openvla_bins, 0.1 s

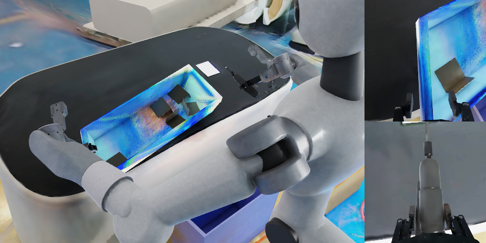R 294 -165 1540, -41 20 89, 83 -32 45, 42. L -324 107 1110, 2 20 98, 93 -36 6, 56. Camera 1640, 1 -80 -59

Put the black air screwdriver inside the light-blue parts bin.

129 125 124 127 128 128 0 128 128 128 128 128 128 201
